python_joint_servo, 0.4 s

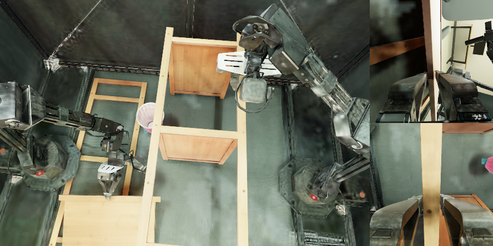R joints -33 8 -32 4 115 -121, 189 -153 337, -7 0 -100, -1 100 0, 21. L joints 20 12 47 121 -78 -120, -101 216 75, -89 0 -45, -45 1 89, 11. Camera -155 -27 890, 38 2 -93, 9 -100 1
right.servo_j([-0.569, 0.136, -0.551, 0.071, 2.014, -2.112])
right.gripper.move(0.021)
left.servo_j([0.351, 0.202, 0.821, 2.108, -1.354, -2.086])
left.gripper.move(0.011)

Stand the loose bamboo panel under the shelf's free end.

right.servo_j([-0.573, 0.136, -0.537, 0.072, 2.006, -2.104])
right.gripper.move(0.000)
left.servo_j([0.384, 0.156, 0.809, 2.061, -1.479, -2.120])
left.gripper.move(0.000)
